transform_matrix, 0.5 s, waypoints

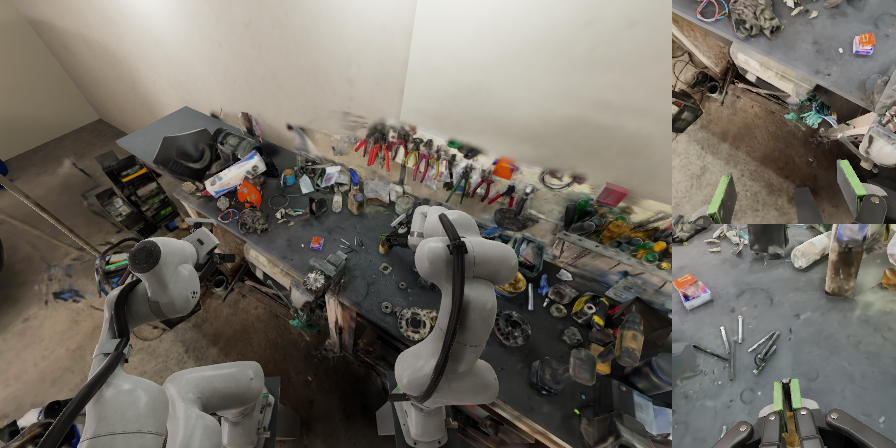R 628 -263 102, 55 62 -56, 75 -66 0, 9. L 356 357 399, 50 0 -86, -1 -100 -1, 88. Camera -125 -31 1152, 63 -1 -78, -4 -100 -2
right matrix: 0.376 0.749 0.546 0.628 0.420 -0.663 0.620 -0.263 0.826 -0.003 -0.564 0.102; gripper: 0.009
left matrix: 0.864 -0.010 0.504 0.356 -0.012 -1.000 0.000 0.357 0.504 -0.006 -0.864 0.399; gripper: 0.088

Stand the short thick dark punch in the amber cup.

right matrix: 0.361 0.701 0.616 0.625 0.345 -0.713 0.610 -0.272 0.867 -0.008 -0.499 0.102; gripper: 0.000
